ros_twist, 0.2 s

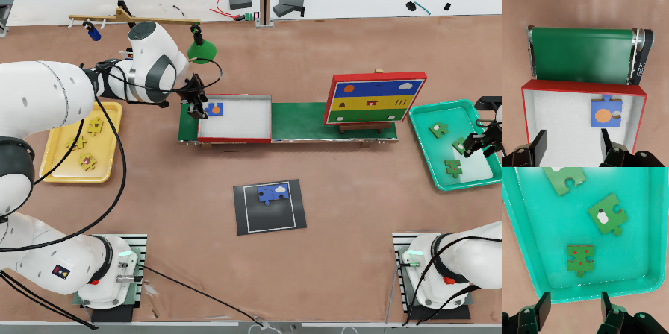R 305 -669 130, -21 1 -98, -2 -100 0, 60. L 468 206 173, -2 -23 -97, 100 2 -2, 62. Camera -39 29 1042, 32 3 -95, -1 -100 -3

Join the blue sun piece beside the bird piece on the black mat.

right_twist: {linear: {x: 0.000, y: 0.009, z: 0.000}, angular: {x: 0.03, y: -0.01, z: -0.01}}
right_gripper: {position: 0.061}
left_twist: {linear: {x: 0.053, y: -0.011, z: -0.044}, angular: {x: 0.00, y: 0.00, z: 0.00}}
left_gripper: {position: 0.061}
